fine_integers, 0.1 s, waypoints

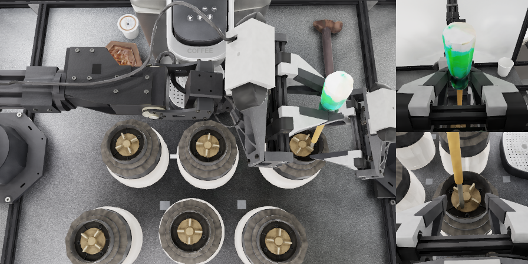R -2 -204 164, -2 82 -57, 100 2 -1, 50. L -16 -156 400, -2 -98 -19, -100 2 -1, 23. Camera -163 -2 805, 27 2 -96, 0 -100 -2
-189,-20419,16395,-16279,-16463,-8429,4985,-1642,-15578,39995,13242,-13687,11096,2345

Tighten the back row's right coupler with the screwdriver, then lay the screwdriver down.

-189,-20684,15920,-16526,-16535,-8308,4954,-1646,-15580,40190,13204,-13695,11128,0
